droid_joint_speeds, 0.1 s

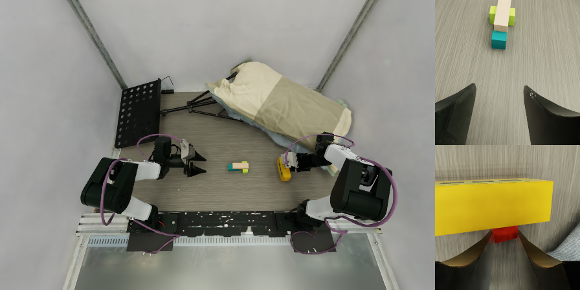R joints -19 84 40 -43 -35 -114, 244 -311 24, 21 54 -82, 96 3 27, 28. L joints -13 88 23 29 69 31, 233 95 73, 7 -97 -22, -99 -8 5, 57. Camera -110 13 854, 49 2 -87, -1 -100 -3

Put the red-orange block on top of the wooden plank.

[-0.05, -0.14, -0.03, -0.01, 0.00, -0.03, 1.00, -0.01, 0.00, -0.01, 0.01, -0.01, -0.01, 0.33]
